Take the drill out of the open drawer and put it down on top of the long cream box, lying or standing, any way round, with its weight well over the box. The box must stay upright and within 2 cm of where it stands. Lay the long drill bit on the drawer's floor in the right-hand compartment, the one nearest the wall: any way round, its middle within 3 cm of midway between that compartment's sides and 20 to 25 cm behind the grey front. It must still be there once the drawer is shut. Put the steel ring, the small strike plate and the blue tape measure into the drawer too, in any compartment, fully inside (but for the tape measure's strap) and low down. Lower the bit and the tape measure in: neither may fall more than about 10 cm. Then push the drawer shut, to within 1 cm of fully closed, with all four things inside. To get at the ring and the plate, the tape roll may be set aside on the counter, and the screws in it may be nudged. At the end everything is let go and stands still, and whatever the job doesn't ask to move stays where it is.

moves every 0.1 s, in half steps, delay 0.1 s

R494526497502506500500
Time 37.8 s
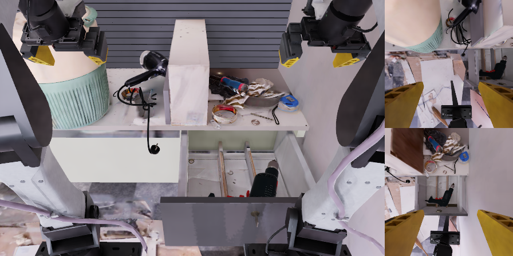C539 R562565382498589545600502502094 L438565384503588547600498498094

R489552493506512499500
R481596490504520498500
R477620487502526498500
R479642490498532500500
R483652490496538500500
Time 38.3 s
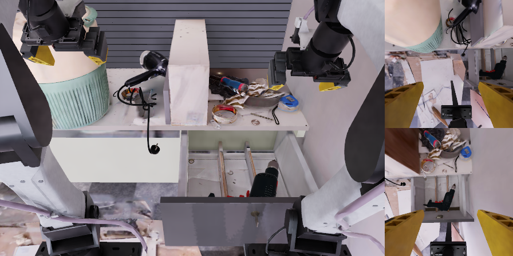C539 R558583383501588548600502495094 L438565384503588547600498498094

R483660490494540499500
R485662490492542499500
R489660489494540497500
R491662489494540497500
R496654485494532497500
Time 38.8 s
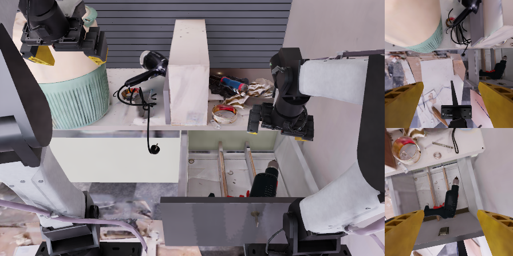C539 R553618384510589545597502476094 L438565384503588547600498498094

R502644486494524497500
R506624487494514499500
R504612486494508501500
R503590488494504499500
R505574491496504498500
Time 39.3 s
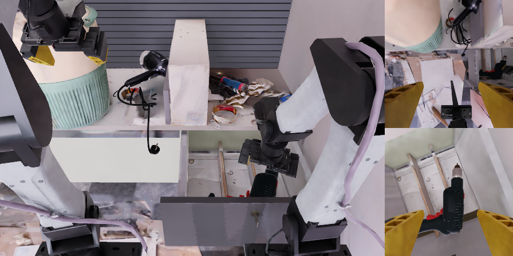C539 R552646384513590542594502466094 L438565384503588547600498498094

R505552491496504496500
R505538489497504494500
R505522489499504494500
R503510492
R503504492
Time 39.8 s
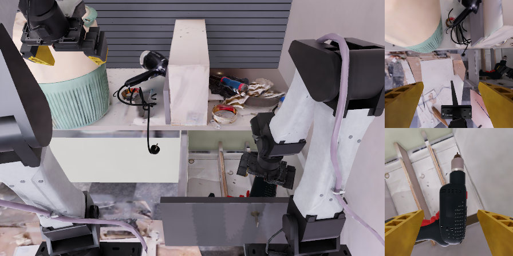C539 R552655383515590541594500465094 L438565384503588547600498498094

R502502496
R502502496
R502502496
R502502496
R502502496
R503502494
R500502496
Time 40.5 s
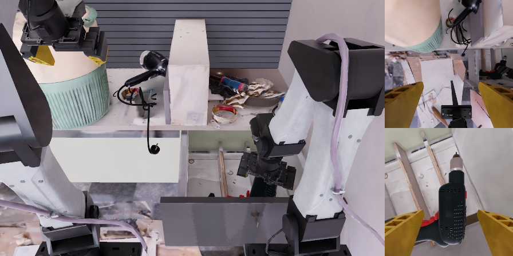C539 R552655383516590541593499464094 L438565384503588547600498498094

hold
hold
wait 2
R500520500504502500500
R498538500506504499500
R499556490
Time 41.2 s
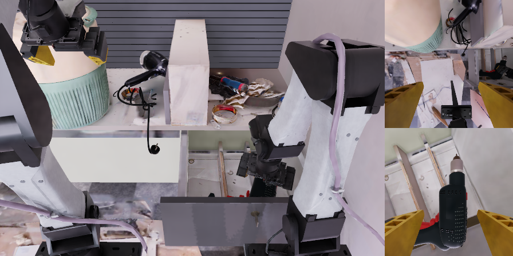C539 R552658384517588544593501463094 L438565384503588547600498498094

R502560486
R503552494498502498500
R502544500
R502534496
R501526492
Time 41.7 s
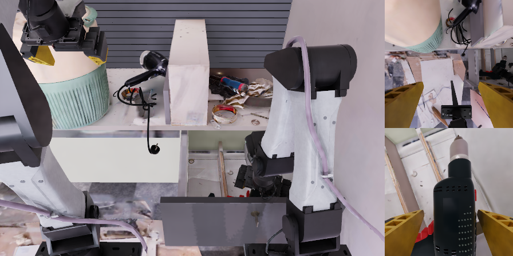C539 R552668383518588543593499462094 L438565384503588547600498498094

R500512498
R500506496
hold
hold
hold
R500500498500500500460
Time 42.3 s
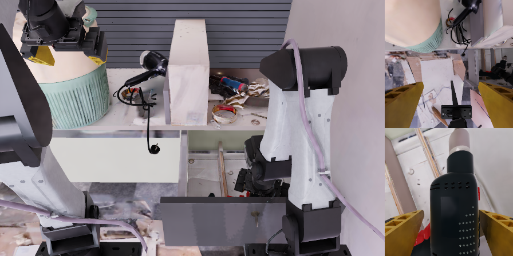C539 R552670382518588543593499462094 L438565384503588547600498498094

R500500500500500500460
R498500500500500502460
R498500500500500502460
R498500500500500502460
hold
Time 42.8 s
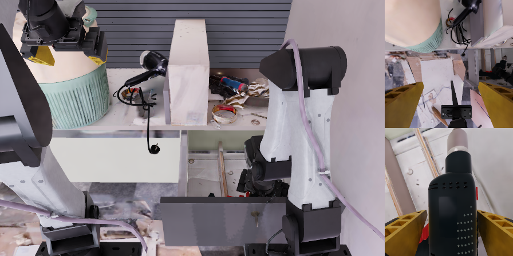C539 R553670382519588543592499462083 L438565384503588547600498498094

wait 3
R499490512504500500490
R501482526510502499490
R503468541517504496490
R508456555523504495490
R509420565525506495490
R510384576527506495490
R513344598533508496490
R513312634547510497490
R510286642553510498490
R513270632555510498490
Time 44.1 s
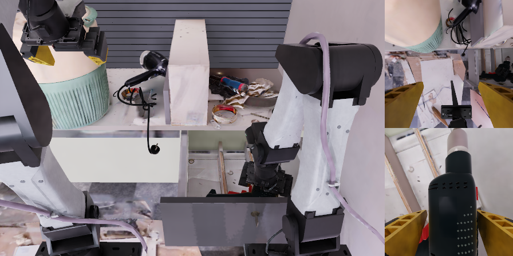C539 R553659381520591535592494462083 L438565384503588547600498498094

R514262610553508498490
R515258594551508496490
R512254588551506496490
R510244588553506498490
R502232593557502496490
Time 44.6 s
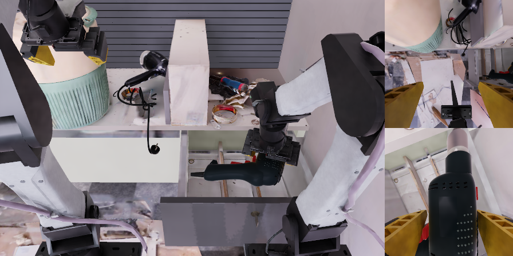C539 R553633384521591535592494462083 L438565384503588547600498498094

R491222594561496497490
R481216593563492497490
R472212585561486497490
R465214581561482497490
R463216576563480497490
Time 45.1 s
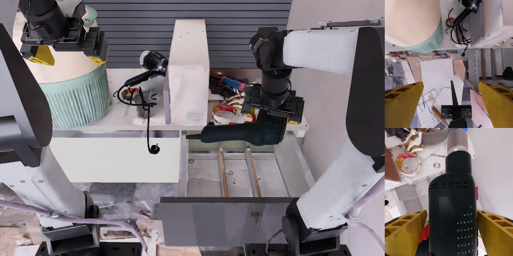C539 R549603391518589541594496466083 L438565384503588547600498498094

R453232581563480499490
R445248580559478499490
R432268587561480499490
R424276588564482499490
R417284591568484502490
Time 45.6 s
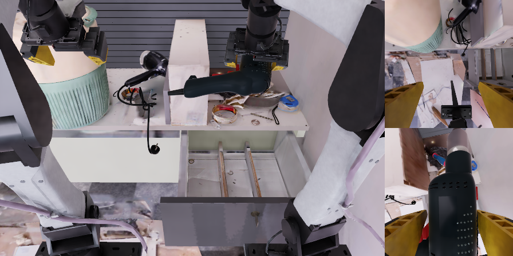C539 R535574405510583555598500482083 L438565384503588547600498498094

R419288590570488504490
R428292588570492504490
R436292587572496506490
R450296587574502508490
R460298584573508510490
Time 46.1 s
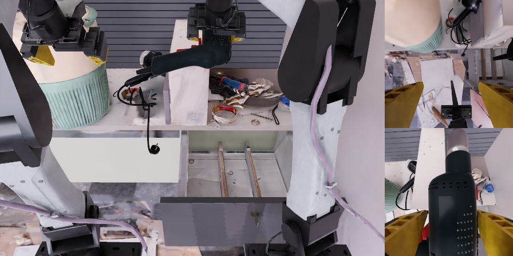C539 R512566425501575566600501497083 L438565384503588547600498498094

R473306577569512512490
R482312572567514514490
R498336550557512512490
R513356532547512513490
R522364515539510512490
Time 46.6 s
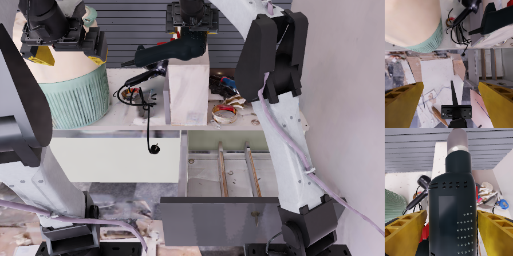C539 R499569443501570572600500499083 L438565384503588547600498498094

R525362511539510514490
R528346505542508517490
R530348503543508515490
R524380505533508512490
R519412508525506509490
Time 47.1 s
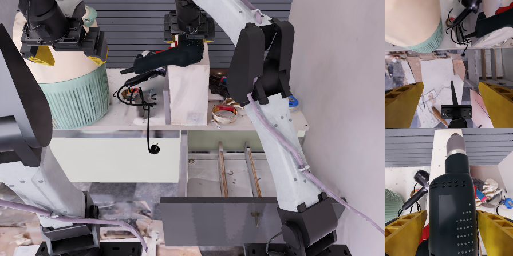C539 R497575445501573569600500499083 L438565384503588547600498498094

R517442510518504504490
R513472510508502501490
R511496507502500498490
R507516507496500498490
R510512503
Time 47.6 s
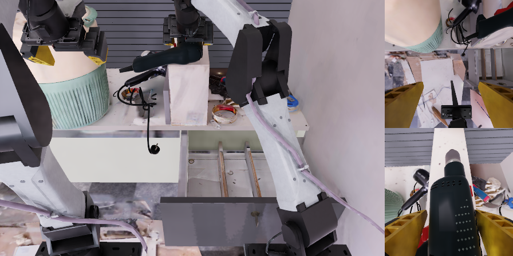C539 R497578446501574568600500499083 L438565384503588547600498498094

R507508505
R509510505
R509508505
R507508505
R509508505
R509508505
R507508505
R507508505
R507508505
R507508505
R507508505
R509508505
R507508505
R507508505
R509508505
R507508505
R507508505
R507508505
R507508505
R507508505
R507508505
R509508505
R507508505
R507508505
R507508505498500498514
R507508505498500498513
R507510505496500498511
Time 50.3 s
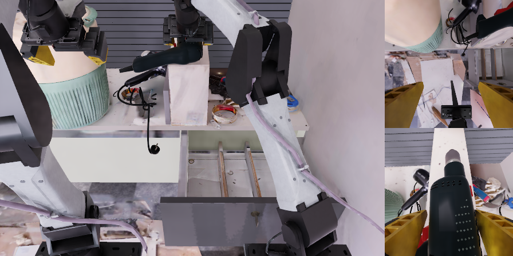C539 R497578446501574568600500499088 L438565384503588547600498498094

R509510505
R507506505
R507498505
R507492505
R507494505
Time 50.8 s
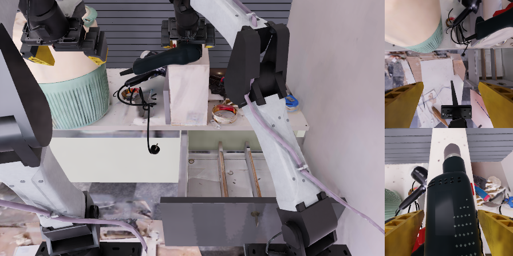C539 R497580446501575566600499499094 L438565384503588547600498498094

R508454481508498501500
R511418457514498502500
R518386430516500502500
R520352412522500502500
R569374423520500504500
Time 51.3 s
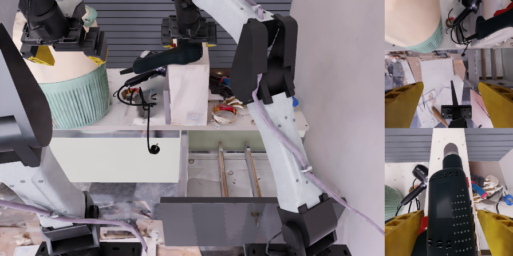C539 R497572438501574568600499501094 L438565384503588547600498498094

R623412445516500504500
R660462470508502501500
R675494484502502498500
R657526496494506497500
R640542504490508501500
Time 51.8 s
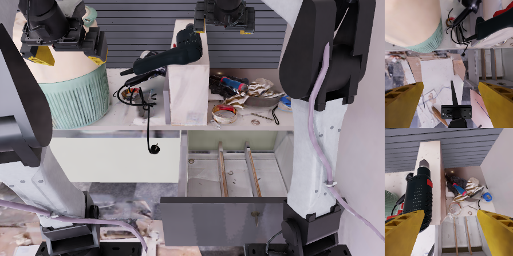C539 R527566432505571571600501492094 L438565384503588547600498498094

R624574522483518504500
R617598533479526506500
R612604545477534505500
R613616549473540505500
R615610549475542507500
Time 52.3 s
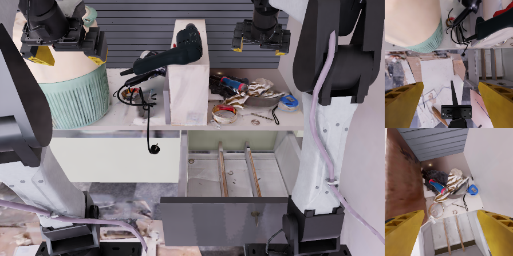C539 R549584438515580559597501475094 L438565384503588547600498498094

R619588550483546508500
R615576547487544507500
R610578545487542505500
R582578541491530505500
R560576541497520508500
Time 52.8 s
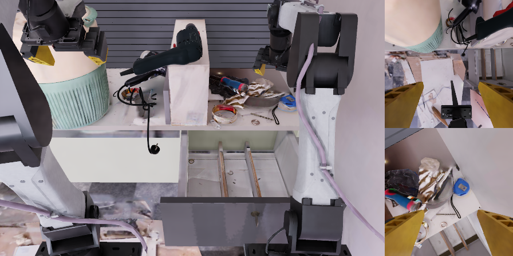C539 R570608447524589538586499450094 L438565384503588547600498498094

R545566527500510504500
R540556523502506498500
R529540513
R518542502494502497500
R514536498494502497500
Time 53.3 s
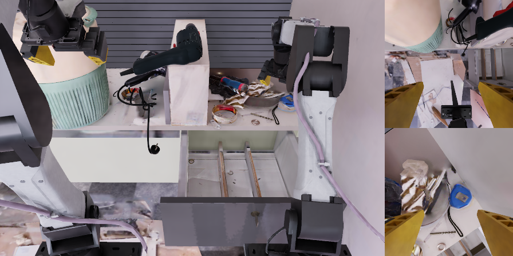C539 R576620452525590537583500444094 L438565384503588547600498498094

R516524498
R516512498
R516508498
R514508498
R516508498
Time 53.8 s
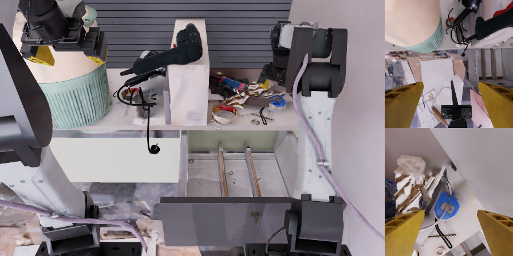C539 R576623452525590536583499444094 L438565384503588547600498498094

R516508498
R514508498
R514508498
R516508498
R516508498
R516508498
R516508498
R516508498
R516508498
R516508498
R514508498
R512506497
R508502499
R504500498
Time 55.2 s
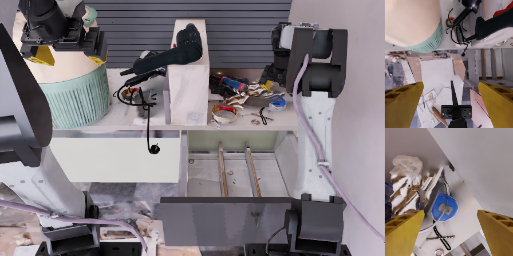C539 R578624452526590535583498444094 L438565384503588547600498498094

R504502498
R504502498
R504502498
R504502498
R504502498
R504492500502486500500
R504484504504470500500
R500486502502458502500
R491480505504450502500
R483472508506446503500
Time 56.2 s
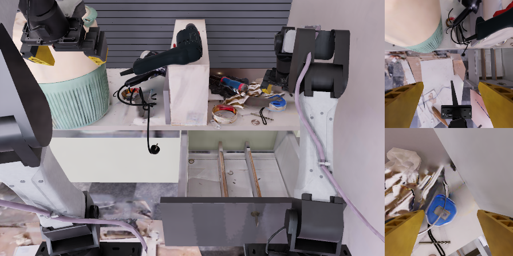C539 R579628452522590536588497453094 L438565384503588547600498498094

R485468506508444501500
R491470507508446501500
R495482506506448501500
R489492507508456501500
R483510508508462501500
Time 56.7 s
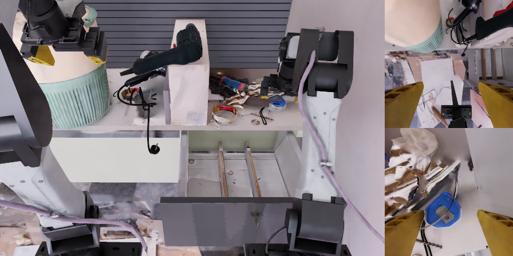C539 R577632453510591541598499480094 L438565384503588547600498498094

R484518500502476500500
R486518498500486500500
R490508501502492500500
R490506499500492502500
R488502499500492502500
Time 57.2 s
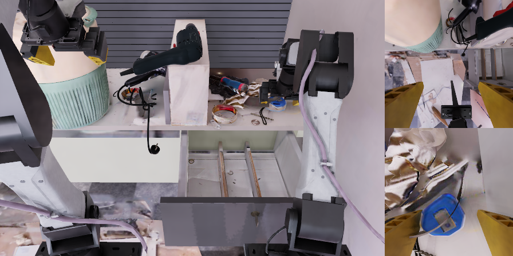C539 R577636453508590543599497489094 L438565384503588547600498498094

R488498501500494502500
R488498501500494504500
R488498501500494504500
R488498501500494504500
R488498501500494504500
R488498501500494504500
R488498501500494504500
R488498501500494502500
R490498501500494502500
R490498501500494502500
R490498501
R490498501
R490498501
R490498501
R490498501
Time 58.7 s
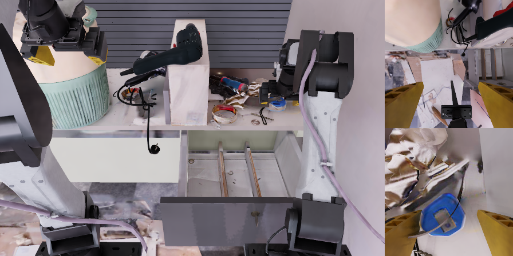C539 R577636453507590542599496491094 L438565384503588547600498498094

R492498501
R496498502
hold
hold
hold
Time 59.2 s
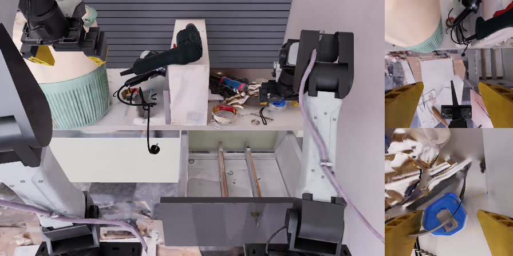C539 R576636453506590542600497492094 L438565384503588547600498498094

hold
R500498502500500500460
R500498502500500500460
R502496502502500500460
R504496502502502498460
R504496502500502498460
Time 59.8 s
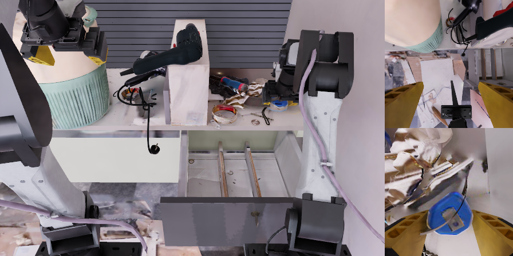C539 R575636453504591542600499493067 L438565384503588547600498498094

R504498502500502498460
R504496502
R504496502
R504496502
R504496502
R504496502
R504496502
R504498502
R504496502
R504496504
R502496504
R502496504
R502498502
R504496502
R502498502
R502498502
R502498502
R502498502
R502498502
R504498502
R504498502
R502498502
R502498502
R502498502
R502498502
R502498502
R502448504506500499490
R501400508510500497490
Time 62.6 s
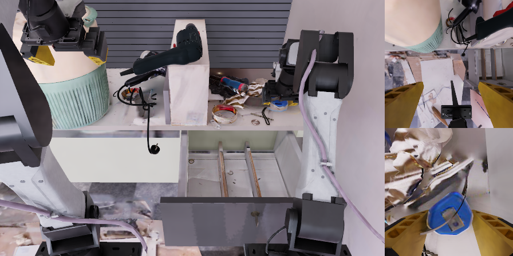C539 R575636453504591542600499493067 L438565384503588547600498498094

R496368498510500497490
R494340495516500498490
R478348449518510498490
R462364409520518498490
R442406375514546500490
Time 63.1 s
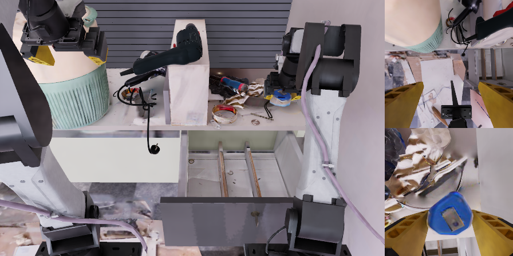C539 R574625446505592539599498490067 L438565384503588547600498498094

R430448371510570503490
R428490373506590505490
R436512374504602504490
R449536384504612502490
R454552388504616500490
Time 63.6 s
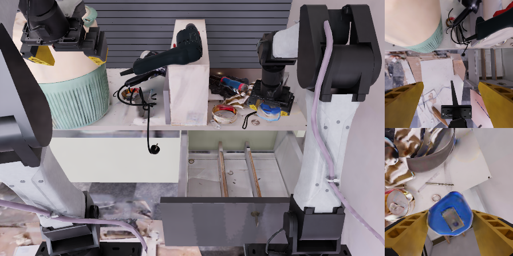C539 R557624419520593530587497452067 L438565384503588547600498498094

R456566394506618499490
R453572400508618497490
R452590408508610499490
R452610408504604500490
R467618420504582500490
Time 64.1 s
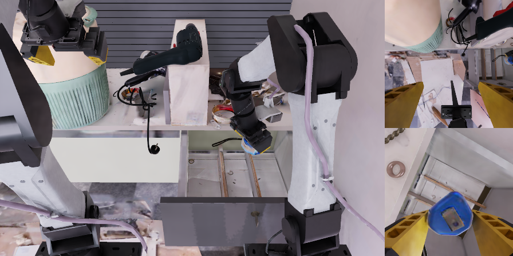C539 R543643397533594506535494406067 L438565384503588547600498498094

R477620437506562499490
R491616453504540498490
R503616456500524498490
R507604473500512500490
R508594485500506502490
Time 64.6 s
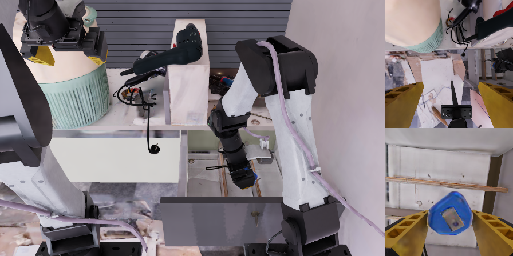C539 R540666391534594502510499400067 L438565384503588547600498498094

R506576481498502498490
R506566468495500493490
R506548462493500491490
R506534462493500489490
R505514472497500492490
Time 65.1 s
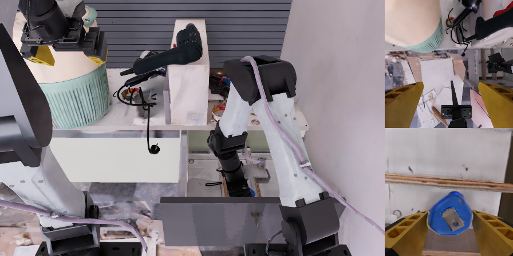C539 R540682388534594501508498400067 L438565384503588547600498498094

R508504483499500492490
R510496487501500492490
R510496487501500492490
R510496487499498492490
R510496487499498494490
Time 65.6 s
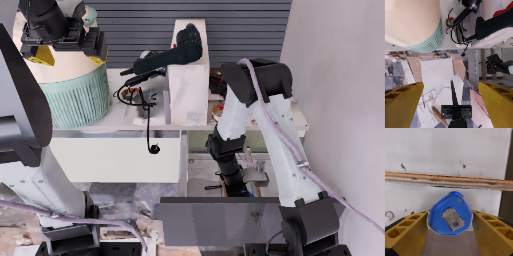C539 R540684387534594500508497400067 L438565384503588547600498498094

R510496487499498494490
R510496487499498494490
R510496487499498494490
R510496487499498494490
R510496485499498494490
R509496489499498494490
R504496496
R502494500
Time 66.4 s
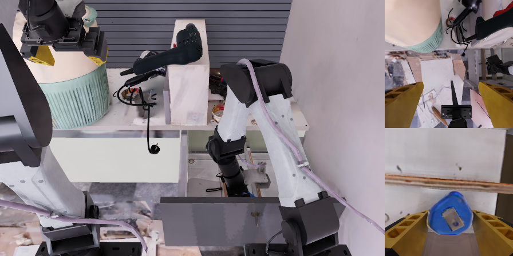C539 R541684386536593499508496400067 L438565384503588547600498498094

R502496502
R502496502
R500496502
R500496502
R500496502
R502496502
R500496502
R502496502
R500496502
R500496502
R500496502
R500496502502500498514
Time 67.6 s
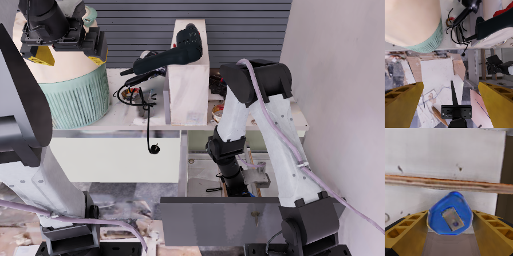C539 R541684386536593500508496400067 L438565384503588547600498498094

R502496502502500498513
R500496502502500500511
hold
hold
hold
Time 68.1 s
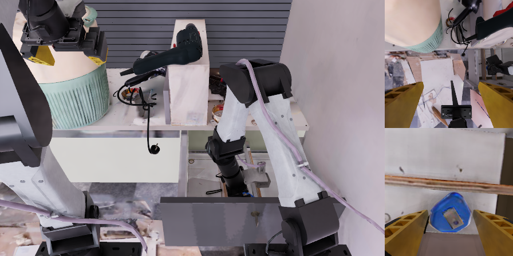C539 R541684386537593500509497400079 L438565384503588547600498498094

R500458502
R499418508504500502500
R494378515508478503500
R492362521509454505500
R494380513504426500500
R495402507500408498500
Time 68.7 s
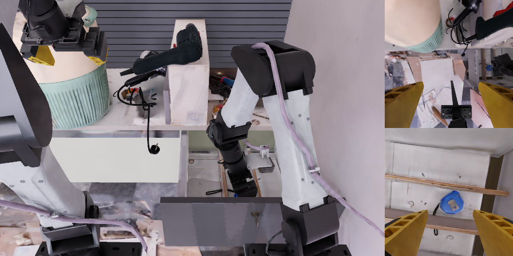C539 R540663387535593510524502403079 L438565384503588547600498498094

R496420502498398498500
R496424502496394498500
R499424508496390498500
R501426512496388498500
R510428521498388496500
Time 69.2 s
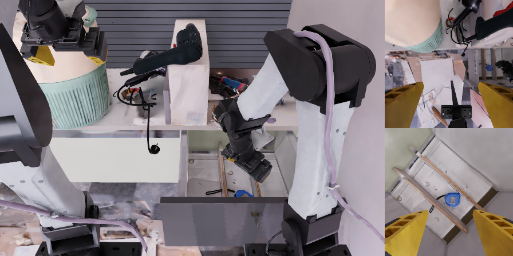C539 R540648387525592529571503430079 L438565384503588547600498498094

R511430527498386496500
R514432540500382496500
R513432546502380496500
R510438551502378500500
R508440555506378503500
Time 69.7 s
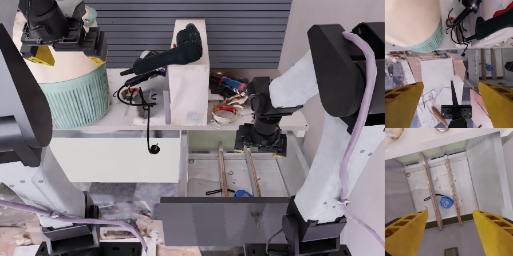C539 R547636393506593536599500485079 L438565384503588547600498498094

R508438555507376505500
R506442553507376505500
R507440559511376507500
R511436566515378510500
R517432595519386510500
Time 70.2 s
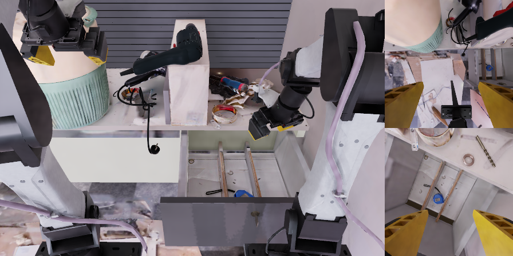C539 R554626401482595527586502550079 L438565384503588547600498498094

R523432621521394510500
R518448643523422511500
R513462648521450510500
R502482625517472512500
R496496608515486514500
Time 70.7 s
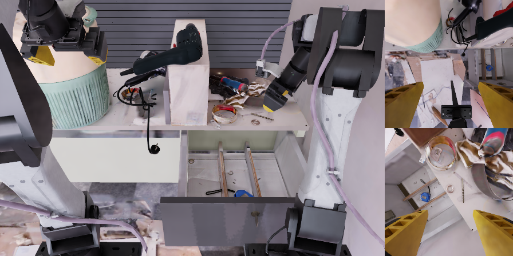C539 R560616426469593519553500585079 L438565384503588547600498498094

R489530565507492511500
R486558535501494510500
R483564512497496508500
R479560504495496507500
R480544498493496507500
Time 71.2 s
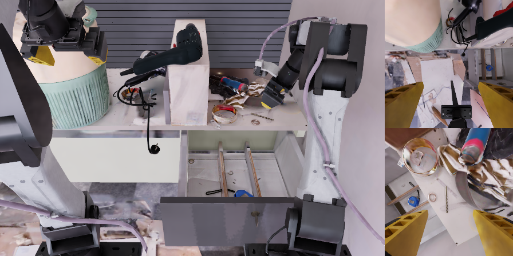C539 R561623437469592522550497586079 L438565384503588547600498498094

R484528498495496507500
R488520499497498508500
R488516499497498508500
R488516499497498508500
R488514499497498508500
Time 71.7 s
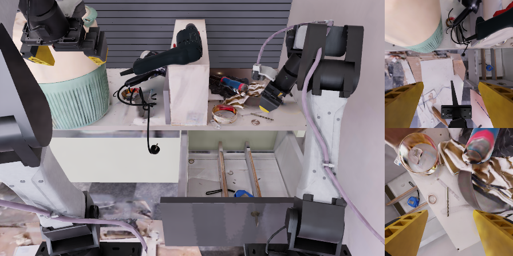C539 R561625437469593520550498587079 L438565384503588547600498498094

R488514499497498508500
R488514499497498508500
R488514499497498508500
R488514499497498508500
R488514499497498508500
R490508499497498508500
R492502499499498506500
R492496501
R494494501
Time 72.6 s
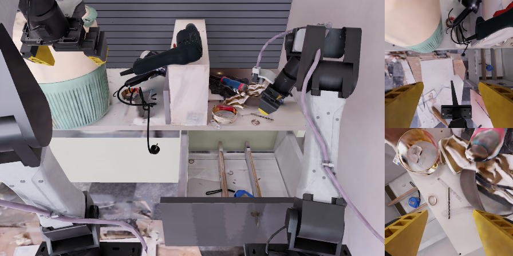C539 R560628436467593518550501587079 L438565384503588547600498498094

R494494501
R494494501
R494494501
R494494501
R496494502
R496496502
R498496504
